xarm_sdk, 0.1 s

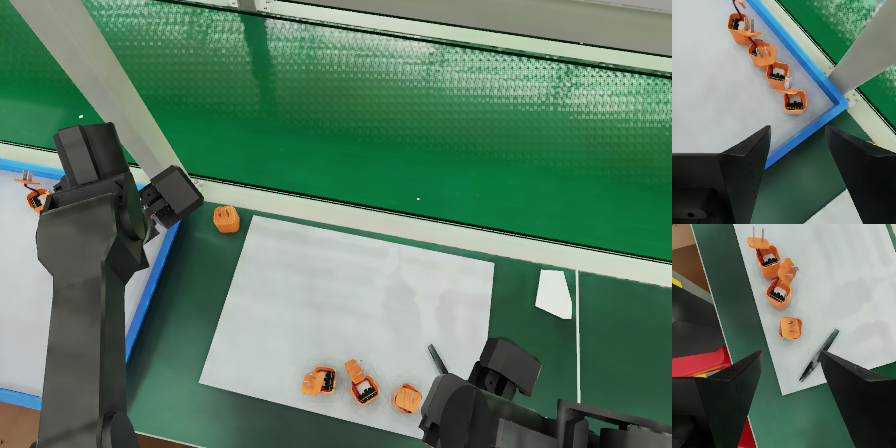R 198 69 112, 24 30 -92, 79 -62 0, 53. L 496 436 111, 42 28 -87, 55 -84 0, 51. Camera 218 196 681, 39 -6 -92, -15 -99 0
right.set_servo_cartesian([198.3, 69.1, 112.0, 179.9, -22.6, 51.9])
right.set_gripper_position(526)
left.set_servo_cartesian([495.5, 435.8, 111.3, -179.9, -30.1, 33.3])
left.set_gripper_position(504)

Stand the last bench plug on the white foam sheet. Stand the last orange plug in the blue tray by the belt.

right.set_servo_cartesian([196.9, 68.3, 116.1, 179.8, -22.7, 51.5])
right.set_gripper_position(522)
left.set_servo_cartesian([493.3, 435.0, 115.3, -180.1, -30.1, 33.6])
